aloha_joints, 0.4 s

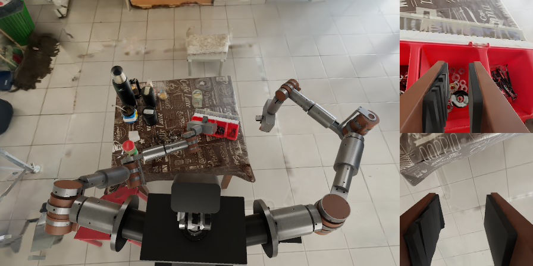R joints -12 49 12 -76 83 89 -35, 524 -337 182, 2 5 -100, 99 -17 1, 30. L joints -121 -103 149 -68 12 61 -69, 576 -49 87, 61 -35 -71, -26 -94 23, 13. Camera -128 -4 1332, 46 0 -89, 3 -100 2
[-2.105, -1.799, 2.592, -1.188, 0.213, 1.069, -1.204, 0.18, -0.204, 0.849, 0.217, -1.322, 1.448, 1.545, -0.607, 0.42]

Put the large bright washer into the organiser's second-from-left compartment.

[-2.098, -1.802, 2.594, -1.147, 0.229, 1.030, -1.219, 0.00, -0.204, 0.849, 0.217, -1.322, 1.448, 1.545, -0.607, 0.42]
